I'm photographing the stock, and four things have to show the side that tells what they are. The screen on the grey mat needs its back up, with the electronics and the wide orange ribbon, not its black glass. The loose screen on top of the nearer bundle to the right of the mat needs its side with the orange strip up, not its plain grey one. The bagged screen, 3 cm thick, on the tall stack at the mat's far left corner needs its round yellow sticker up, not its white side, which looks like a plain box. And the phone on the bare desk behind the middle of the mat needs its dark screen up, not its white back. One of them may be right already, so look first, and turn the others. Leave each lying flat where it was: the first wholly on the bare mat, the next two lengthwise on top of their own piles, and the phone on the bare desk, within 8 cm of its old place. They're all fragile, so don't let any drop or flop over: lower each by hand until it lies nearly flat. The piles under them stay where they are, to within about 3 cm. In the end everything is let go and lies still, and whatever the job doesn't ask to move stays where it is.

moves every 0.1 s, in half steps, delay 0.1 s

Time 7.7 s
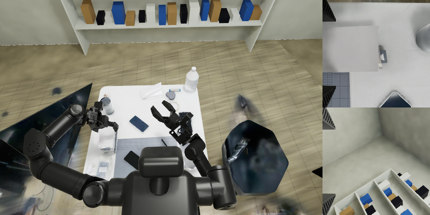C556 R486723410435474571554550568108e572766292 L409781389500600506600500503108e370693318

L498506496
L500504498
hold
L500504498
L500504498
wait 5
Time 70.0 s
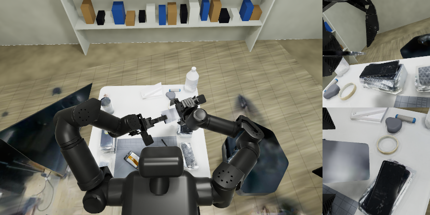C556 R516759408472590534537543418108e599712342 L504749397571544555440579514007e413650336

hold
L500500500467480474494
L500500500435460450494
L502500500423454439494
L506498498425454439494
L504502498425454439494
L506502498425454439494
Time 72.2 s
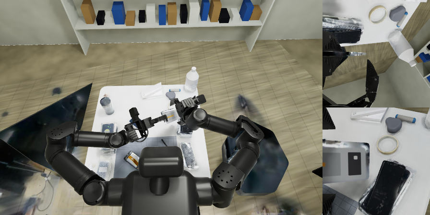C556 R516759408472590534537543418108e599712343 L504748398571544555560421487007e382697333

hold
R498504502500500500489
R494508502500500500489
R494508502500500500460
R496506498498498500460
R498504500498500500460
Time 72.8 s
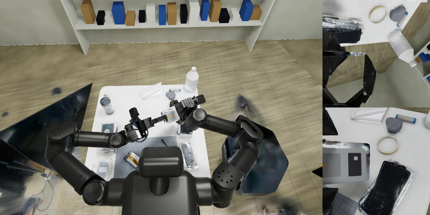C556 R515759408472590534538542418078e598712343 L504749398571544555559421487007e382698333

R498502500500500500460
R498502500500500500460
R500502500500500500460
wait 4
L502500498500502500540
L502500498500502500540
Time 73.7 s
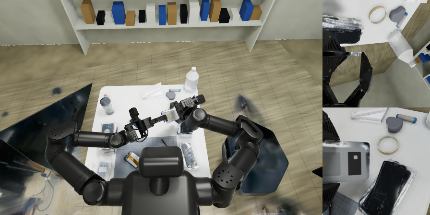C556 R515759408472590534538542418079e598712343 L504749397571544555559420487012e381698333

L498500502500500500540
L496502506500498500540
L496502506500498502540
L496502506500498502540
L496500504500498500540
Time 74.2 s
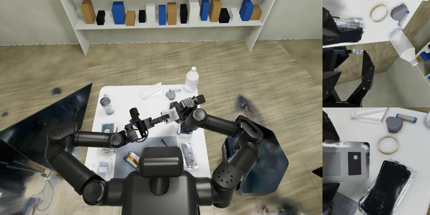C556 R515760408472590534538542418079e598712343 L504749397572544554559421486080e382698333

L496500504500498500528
L496500506500498500516
L496502506500498500506
L496502506
L494502506
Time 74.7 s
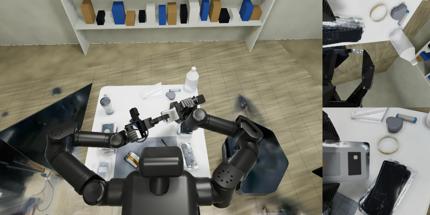C556 R515760408472590534538542418079e598712343 L505748397572543554559420486108e382698333

L494502506
L494502506
L494504506
L496504506
L496502504
L496502502
L498502502
L498502502
L498502502
L498502502
L498502502
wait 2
R505518490502494496490
R511536481502488492490
R522552463503478488490
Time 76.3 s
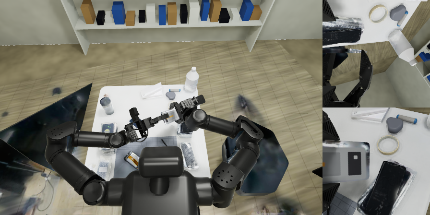C556 R516763407473590534542543420079e600712341 L504748397571544555559420486108e382698333

R527554456505470484490
R522538465503480488490
R520530463503480488490
R523528457507470484490
R527530446507466480490
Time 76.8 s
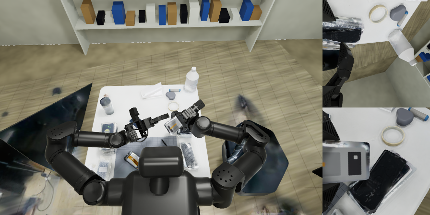C556 R521772397476592532565540435079e607712335 L504748397571544555559420486108e382698333

R527528446507466480490
R525522445507466480490
R527520448507466480490
R527518448507466480490
R527516448505468480490
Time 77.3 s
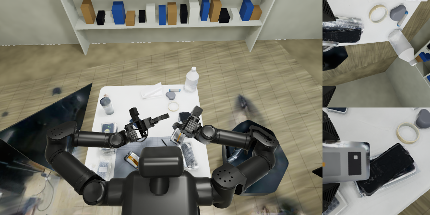C556 R527777385482593533585531458079e614710328 L504748397571544555559420486108e382698333

R525516449505468480490
R525516449507466482490
R525518449507466482490
R525518449507466480490
R523522451507466480490
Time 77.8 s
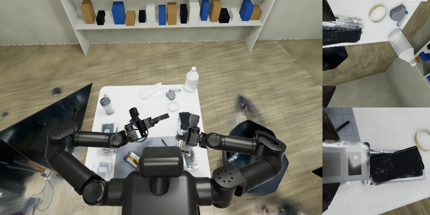C556 R533782373488593534598517488079e619707321 L504748397571544555559420486108e382698333

R523526451507466480490
R521540451505466482490
R519552451505466482490
R516556465503480488490
R508556474498494496490
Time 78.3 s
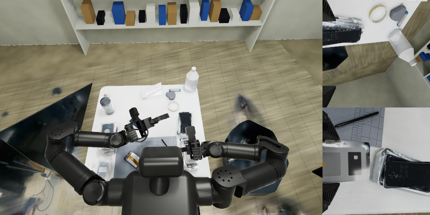C556 R538790363492592538598501518079e621707317 L504748397571544555559420486108e382698333

R505540488
R500526492
R500514498
R498510498
R498504500500500500517
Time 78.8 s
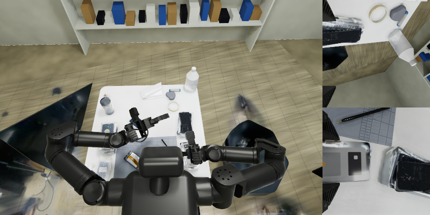C556 R539798360493592537598500519079e621710316 L504748397571544555559420486108e382698333

R498502500500500500517
R500502500500500500515
R500502500500500500508
hold
hold
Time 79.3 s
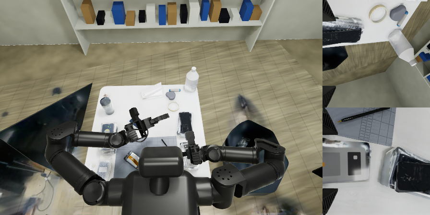C556 R539798361493592538598500519095e621710316 L504748397571544555559420486108e382698333

hold
hold
R500482500500500500513
R500464500500500500513
R500432504500500500510
R502412504502500500505
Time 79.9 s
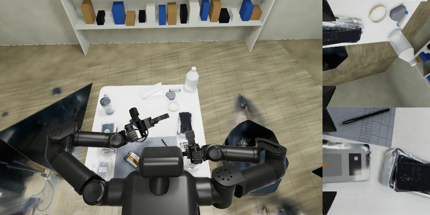C556 R539792359493593536598500519107e621708316 L504748397571544555559420486108e382698333

R501406510
R502414508
R500448508
R500478508
R502496502
